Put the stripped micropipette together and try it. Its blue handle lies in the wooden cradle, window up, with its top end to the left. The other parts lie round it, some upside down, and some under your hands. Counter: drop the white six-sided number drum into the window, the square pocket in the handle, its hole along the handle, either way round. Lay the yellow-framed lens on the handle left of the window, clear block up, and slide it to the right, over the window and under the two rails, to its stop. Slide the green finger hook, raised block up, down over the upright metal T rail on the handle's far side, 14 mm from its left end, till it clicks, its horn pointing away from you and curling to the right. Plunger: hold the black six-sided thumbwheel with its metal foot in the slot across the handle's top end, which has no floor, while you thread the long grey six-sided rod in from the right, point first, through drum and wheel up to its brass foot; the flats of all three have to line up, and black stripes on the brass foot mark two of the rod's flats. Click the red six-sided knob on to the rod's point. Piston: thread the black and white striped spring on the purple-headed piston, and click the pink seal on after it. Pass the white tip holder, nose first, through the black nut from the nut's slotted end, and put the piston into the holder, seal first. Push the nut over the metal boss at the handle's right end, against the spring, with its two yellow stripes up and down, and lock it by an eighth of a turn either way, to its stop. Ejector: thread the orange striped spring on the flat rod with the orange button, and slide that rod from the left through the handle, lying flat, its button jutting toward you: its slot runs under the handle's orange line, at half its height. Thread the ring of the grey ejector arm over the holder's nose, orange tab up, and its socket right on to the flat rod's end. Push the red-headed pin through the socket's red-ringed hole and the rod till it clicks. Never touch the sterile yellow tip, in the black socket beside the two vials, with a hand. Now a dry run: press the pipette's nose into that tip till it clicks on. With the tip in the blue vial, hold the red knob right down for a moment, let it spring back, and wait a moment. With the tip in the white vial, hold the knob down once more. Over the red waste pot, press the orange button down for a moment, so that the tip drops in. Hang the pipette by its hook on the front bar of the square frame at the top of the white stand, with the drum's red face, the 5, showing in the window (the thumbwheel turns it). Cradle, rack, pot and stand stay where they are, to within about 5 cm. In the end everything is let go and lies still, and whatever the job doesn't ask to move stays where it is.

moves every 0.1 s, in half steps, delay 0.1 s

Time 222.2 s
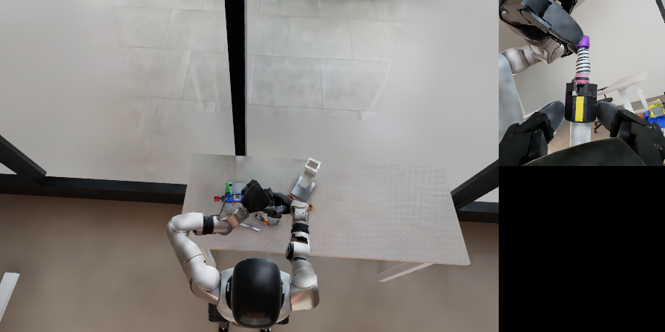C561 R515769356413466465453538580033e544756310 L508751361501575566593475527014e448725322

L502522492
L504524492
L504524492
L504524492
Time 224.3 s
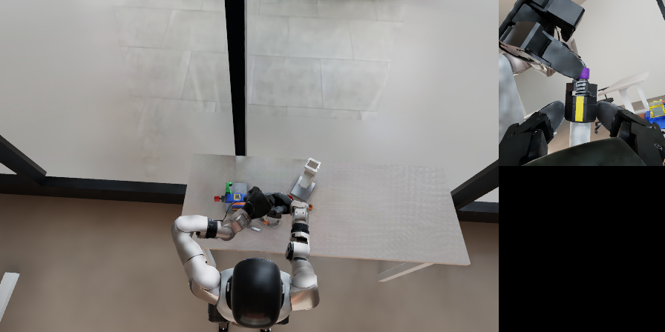C561 R515769356413466465453538580032e544756310 L510759358500576564593477528014e450730323

L500496502
L500496502
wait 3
L500498502500502498515
L500498502500502500515
L500500500500500500511
L498504500500500502507
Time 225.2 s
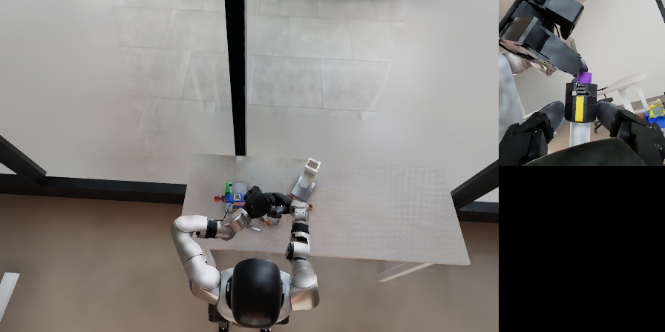C561 R515769356413466465453538580032e544756310 L510758358501576565593476527017e450730322

L498502500500500500506
L500502500500500500506
L500502498500500500505
L500496494500500500505
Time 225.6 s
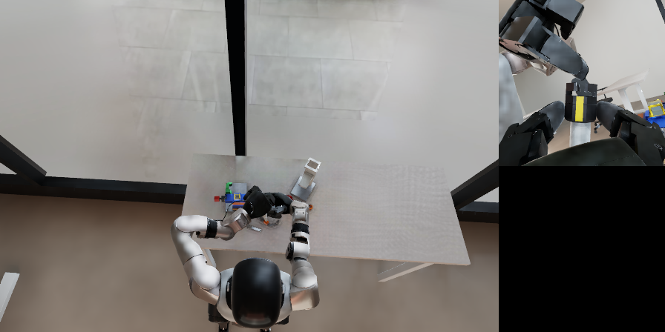C561 R515769356413466465453538580032e544756310 L510758358501576565593476527018e450730322

L499490490500500500505
L501482482498500500505
L501474478500500500505
L489478487494488492510
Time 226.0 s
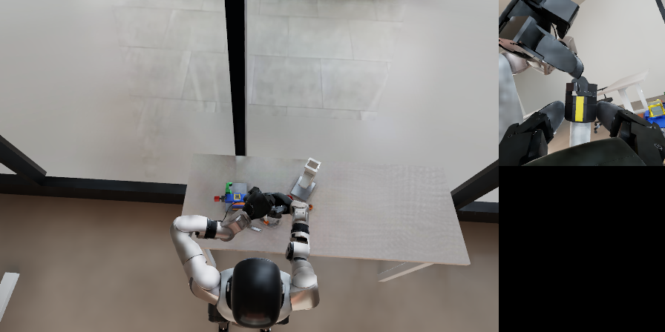C561 R515769356413466465453538580032e544756310 L510757356500576565593476528018e450729322

L478482497487478487510
L467494512481470481508
L463506518479468481507
L461514524477466481506
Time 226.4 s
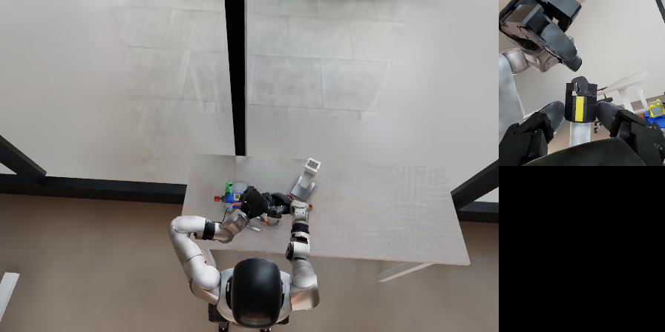C561 R515769356413466465453538580032e544756310 L506755356498581559587473541022e448729322

L463516526479466481505
L461516528479466479505
L461516528479466479505
L463516528481466479505
